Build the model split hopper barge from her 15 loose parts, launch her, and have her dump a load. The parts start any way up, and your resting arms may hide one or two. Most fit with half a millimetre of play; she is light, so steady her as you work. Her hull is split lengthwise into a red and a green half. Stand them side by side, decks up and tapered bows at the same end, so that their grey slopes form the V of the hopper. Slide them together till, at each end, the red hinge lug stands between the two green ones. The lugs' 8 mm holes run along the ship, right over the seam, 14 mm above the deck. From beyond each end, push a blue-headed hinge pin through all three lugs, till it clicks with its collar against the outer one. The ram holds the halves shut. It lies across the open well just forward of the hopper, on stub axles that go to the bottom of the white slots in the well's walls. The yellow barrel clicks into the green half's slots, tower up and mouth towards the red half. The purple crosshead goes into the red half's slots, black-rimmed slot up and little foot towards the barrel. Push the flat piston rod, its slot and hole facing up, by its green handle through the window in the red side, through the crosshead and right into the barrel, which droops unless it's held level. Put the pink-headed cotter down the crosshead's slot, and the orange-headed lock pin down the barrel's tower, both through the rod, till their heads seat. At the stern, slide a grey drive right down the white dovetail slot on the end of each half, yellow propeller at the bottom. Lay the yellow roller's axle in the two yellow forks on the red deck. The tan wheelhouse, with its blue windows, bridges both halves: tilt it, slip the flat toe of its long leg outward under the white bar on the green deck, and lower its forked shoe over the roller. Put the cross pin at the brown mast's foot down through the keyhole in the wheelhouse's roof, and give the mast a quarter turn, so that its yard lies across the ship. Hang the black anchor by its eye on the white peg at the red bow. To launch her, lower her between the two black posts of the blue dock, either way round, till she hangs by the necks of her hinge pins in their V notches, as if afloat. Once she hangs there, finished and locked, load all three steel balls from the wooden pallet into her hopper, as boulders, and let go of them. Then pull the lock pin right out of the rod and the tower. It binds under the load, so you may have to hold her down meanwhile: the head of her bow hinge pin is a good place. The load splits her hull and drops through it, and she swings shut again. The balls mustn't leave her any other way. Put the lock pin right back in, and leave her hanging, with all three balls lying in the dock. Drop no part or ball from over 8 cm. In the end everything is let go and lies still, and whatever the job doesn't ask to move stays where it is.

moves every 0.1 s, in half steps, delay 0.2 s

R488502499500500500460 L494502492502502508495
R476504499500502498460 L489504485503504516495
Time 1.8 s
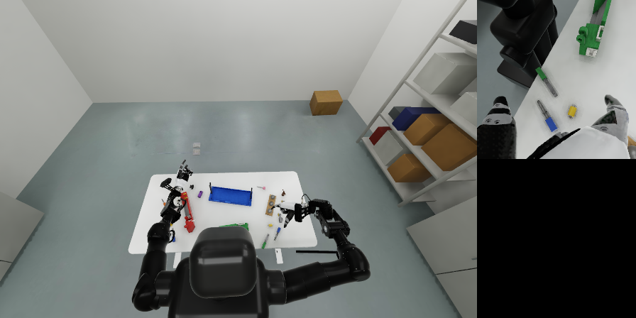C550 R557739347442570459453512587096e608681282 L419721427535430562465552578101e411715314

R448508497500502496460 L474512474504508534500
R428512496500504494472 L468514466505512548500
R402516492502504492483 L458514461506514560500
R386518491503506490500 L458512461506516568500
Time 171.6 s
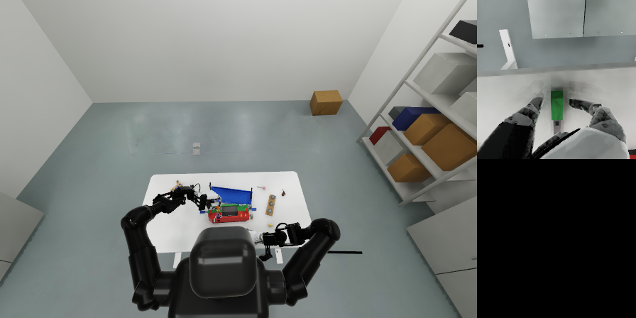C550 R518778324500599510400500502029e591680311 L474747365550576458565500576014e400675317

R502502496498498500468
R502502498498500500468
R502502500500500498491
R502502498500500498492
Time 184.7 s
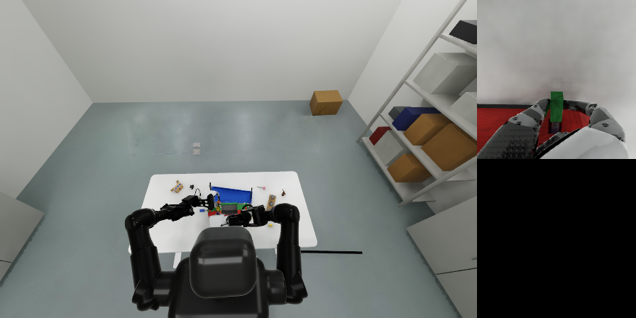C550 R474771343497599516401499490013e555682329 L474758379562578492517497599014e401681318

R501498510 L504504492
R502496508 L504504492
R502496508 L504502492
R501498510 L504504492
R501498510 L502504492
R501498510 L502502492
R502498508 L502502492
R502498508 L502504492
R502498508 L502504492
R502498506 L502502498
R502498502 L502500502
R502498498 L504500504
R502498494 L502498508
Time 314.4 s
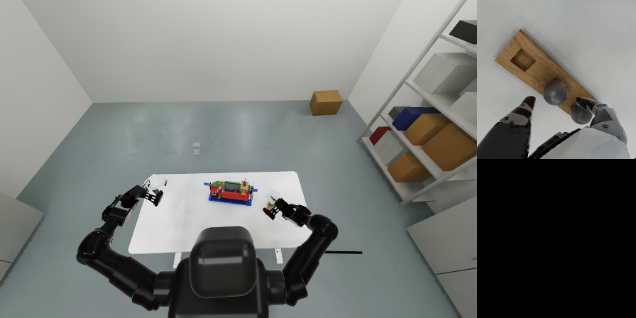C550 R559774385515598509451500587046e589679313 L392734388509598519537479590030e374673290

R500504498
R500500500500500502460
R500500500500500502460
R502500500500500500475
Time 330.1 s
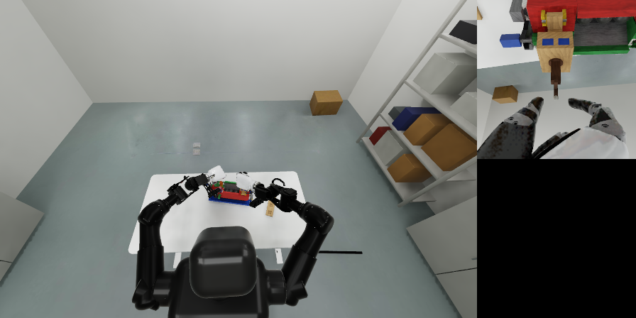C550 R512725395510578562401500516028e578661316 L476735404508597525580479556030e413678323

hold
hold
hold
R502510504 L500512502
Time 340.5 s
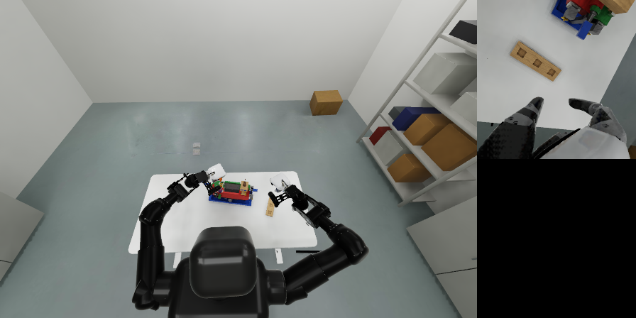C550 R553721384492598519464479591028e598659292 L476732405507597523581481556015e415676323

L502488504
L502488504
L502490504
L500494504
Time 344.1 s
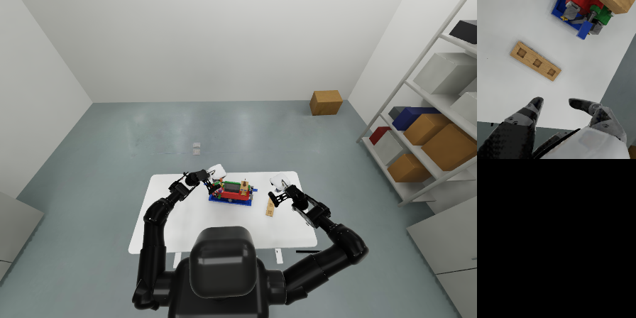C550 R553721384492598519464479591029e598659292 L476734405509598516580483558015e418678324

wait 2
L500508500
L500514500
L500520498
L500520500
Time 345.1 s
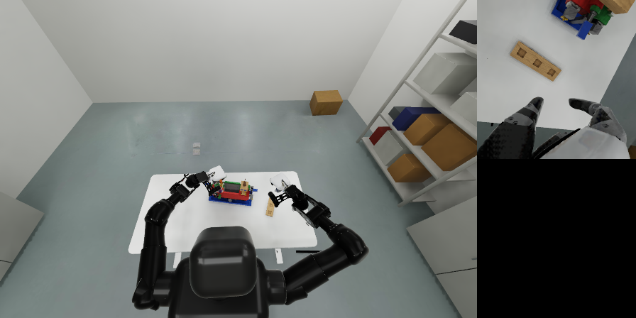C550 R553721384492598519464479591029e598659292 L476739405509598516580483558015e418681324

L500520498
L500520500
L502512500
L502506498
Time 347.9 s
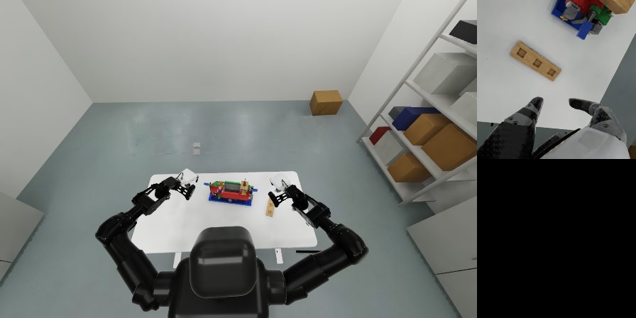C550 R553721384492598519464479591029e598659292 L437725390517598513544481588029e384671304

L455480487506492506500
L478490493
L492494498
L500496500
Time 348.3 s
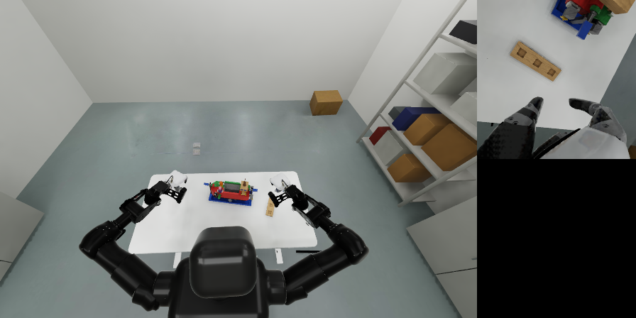C550 R553721384492598519464479591029e598659292 L425721386510598518538479590029e378669295

L500496502
L498496502
L500496502
hold
hold
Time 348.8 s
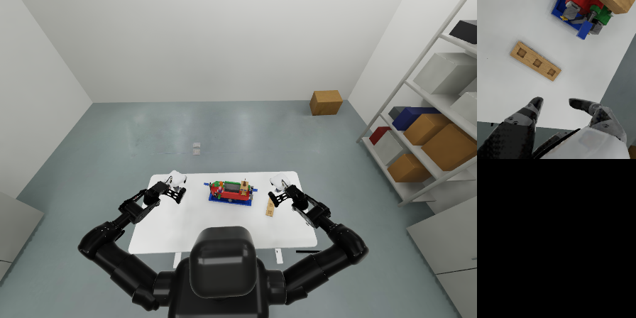C550 R553721384492598519464479591029e598659292 L424721385510598519538479590029e377668294

hold
hold
hold
hold
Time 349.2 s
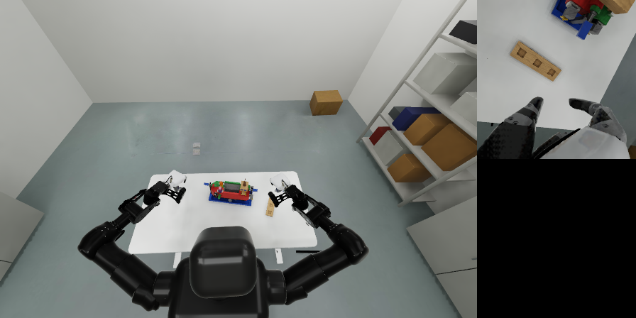C550 R553721384492598519464479591029e598659292 L424720386509598519538479590029e377668294

hold
hold
hold
hold
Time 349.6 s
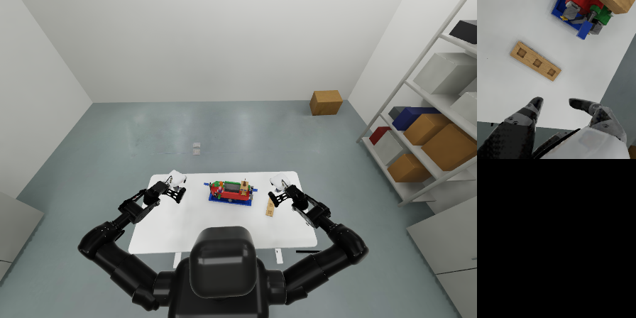C550 R553721384492598519464479591029e598659292 L424720386509598519537479590029e377668294

hold
hold
hold
hold
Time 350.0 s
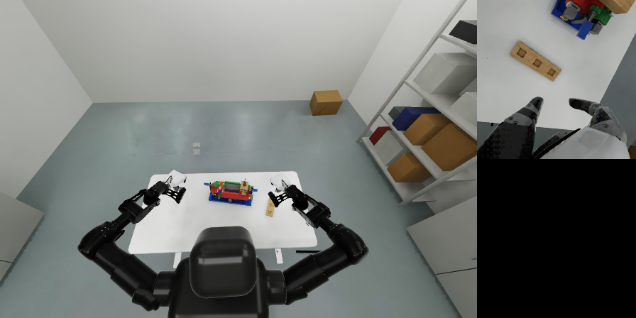C550 R553721384492598519464479591029e598659292 L424720386509598519537479590029e377668294

done
